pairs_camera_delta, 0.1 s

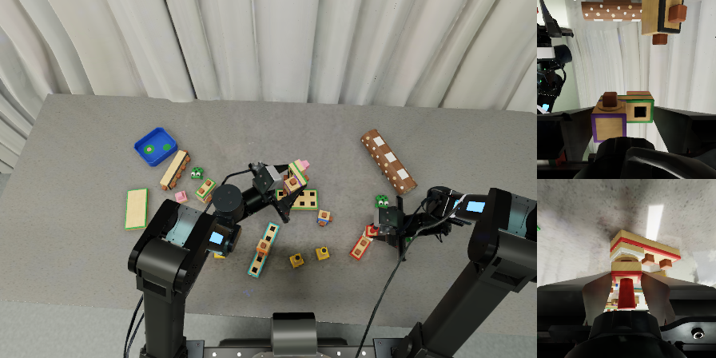R 295 146 903, -66 24 72, -14 89 -43, 31. L 65 -4 784, 86 -46 21, -51 -78 37, 63. Camera 936, -2 -43 -90

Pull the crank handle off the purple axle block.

R: position x=+2 y=+1 z=+2 rotation rx=+0.0 ry=+0.1 rz=+0.2 grip=-31 | L: position x=+0 y=+0 z=+0 rotation rx=+0.1 ry=+0.0 rz=+0.0 grip=-40
